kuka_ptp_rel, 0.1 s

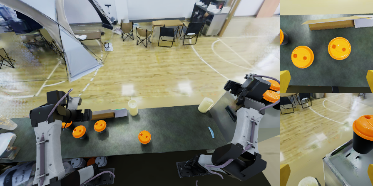R joints -40 79 85 -25 -1 -1, 339 -585 375, 74 -57 -34, -61 -79 0, 94. L joints 14 76 96 -84 6 12, 268 358 296, 45 0 -89, 1 -100 0, 94. Camera -61 28 850, 65 -3 -76, -7 -100 -2

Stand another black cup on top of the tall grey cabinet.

R: PTP_REL {A1 4.71, A2 1.82, A3 0.05, A4 1.83, A5 0.46, A6 0.23}
R: GRIP(94.0)
